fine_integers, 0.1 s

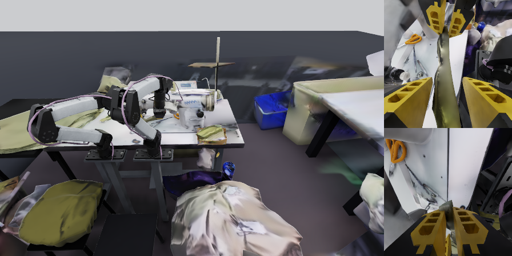R 161 -158 155, 21 13 -97, -97 -9 -23, 11. L 132 -52 150, 21 -71 -68, -97 -23 -6, 53. Camera -680 -323 712, 79 -2 -61, -2 -100 0
16110,-15754,15522,-21533,19349,-1008,1051,13234,-5241,14974,19581,-15903,9082,5252

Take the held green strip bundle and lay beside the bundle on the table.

15489,-14920,15303,-21269,19773,-1267,348,14185,-6388,15492,19390,-15837,10043,5364
